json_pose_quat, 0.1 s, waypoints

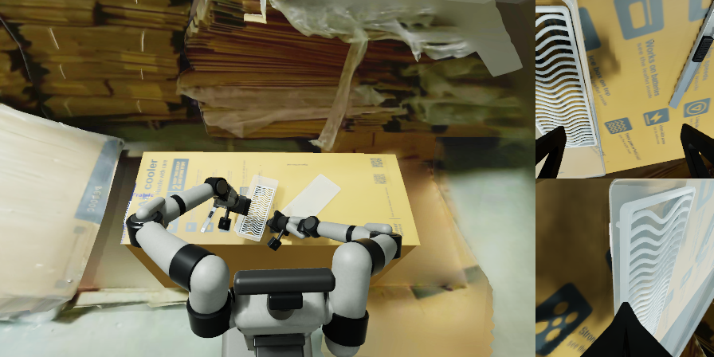R 416 5 30, 38 62 -69, 19 68 71, 0. L 451 146 107, 28 1 -96, 26 96 9, 89. Camera -155 47 1221, 55 -3 -83, -2 -100 2
{"right": {"position": [0.416, 0.005, 0.030], "rotation": [0.145, 0.162, 0.904, 0.368], "gripper": 0.000}, "left": {"position": [0.451, 0.146, 0.107], "rotation": [0.139, 0.135, 0.981, 0.025], "gripper": 0.089}}

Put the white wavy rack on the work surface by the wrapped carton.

{"left": {"position": [0.446, 0.145, 0.101], "rotation": [0.129, 0.140, 0.981, 0.024]}}
